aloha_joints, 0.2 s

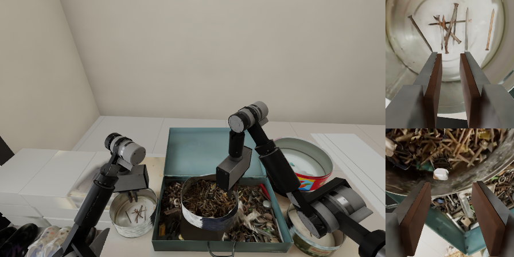R joints 156 -100 -118 -70 28 135 -7, 535 -140 202, -4 -6 -100, 74 -67 1, 29. L joints -116 -110 121 -99 3 131 -43, 552 236 128, 0 0 -100, 14 -99 0, 13. Torso joints 416. Base. Camera 130 -2 777, 81 1 -59, 1 -100 0
[-2.016, -1.926, 2.118, -1.729, 0.055, 2.290, -0.749, 0.17, 2.730, -1.751, -2.064, -1.221, 0.491, 2.358, -0.131, 0.40, 0.416, 0.000, 0.000, 0.000]

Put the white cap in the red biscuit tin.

[-2.016, -1.927, 2.118, -1.729, 0.055, 2.290, -0.749, 0.16, 2.724, -1.762, -2.079, -1.190, 0.483, 2.342, -0.131, 0.41, 0.416, 0.000, 0.000, 0.001]
